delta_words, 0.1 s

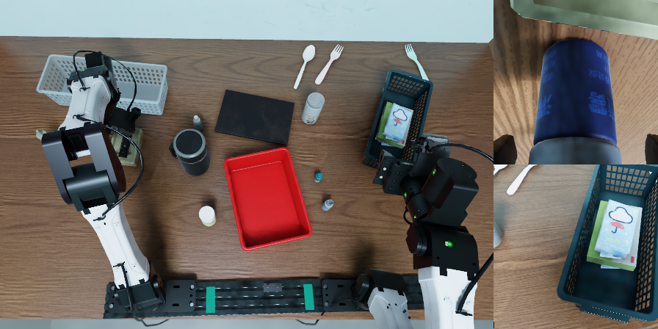R 340 656 267, 12 54 83, 99 1 -15, 83. L -405 830 415, -53 85 -6, 11 0 -99, 64. Camera 891, 2 93 36, 100 -2 0

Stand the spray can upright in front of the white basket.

R right 0 close 1 L right 13 up 44 away 6 tipaway 4 ccw 2 open 1
